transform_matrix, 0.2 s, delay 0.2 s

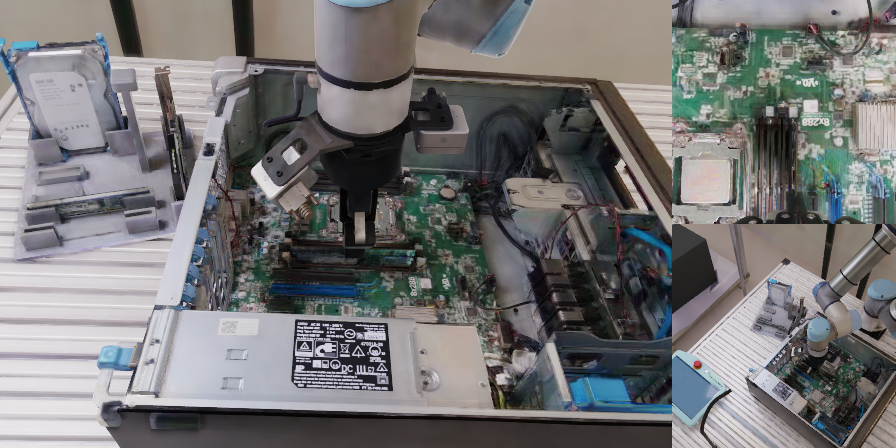R 397 -60 59, 0 5 -100, 100 -6 0, 3. Camera 759 -129 472, -69 9 -72, 6 100 7
matrix: 0.060 0.998 0.000 0.397 0.997 -0.060 0.053 -0.060 0.053 -0.003 -0.999 0.059; gripper: 0.003

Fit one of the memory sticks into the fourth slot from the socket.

matrix: 0.060 0.998 -0.003 0.396 0.998 -0.060 0.019 -0.060 0.019 -0.004 -1.000 0.055; gripper: 0.000
